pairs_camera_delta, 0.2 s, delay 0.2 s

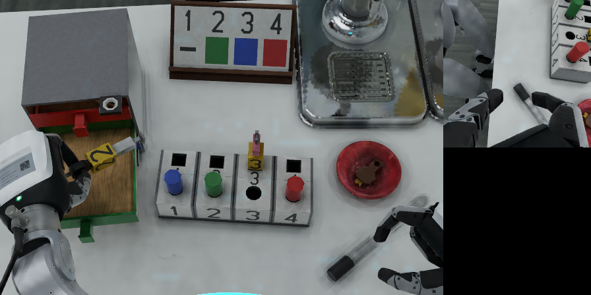R 204 135 733, -67 32 66, -5 -92 40, 33, tips 11 108 170, 8 163 177, -1 112 105, -22 117 102, -41 128 102. L -193 31 793, 43 1 90, -53 -81 26, 10, tips 13 119 159, 19 150 172, 17 111 102, 38 117 97, 57 126 94. Camera 843, -3 -48 -88

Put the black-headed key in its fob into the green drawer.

R: position x=+0 y=+0 z=+0 grip=+4 thumb thumb_x=+0 thumb_y=+1 thumb_z=+0 ring ring_x=+0 ring_y=+0 ring_z=+0 little little_x=+0 little_y=+0 little_z=+0 | L: position x=-18 y=+3 z=+1 rotation rx=-2.5 ry=+2.5 rz=-5.9 grip=-10 thumb thumb_x=+0 thumb_y=+0 thumb_z=+0 little little_x=+0 little_y=+0 little_z=+0
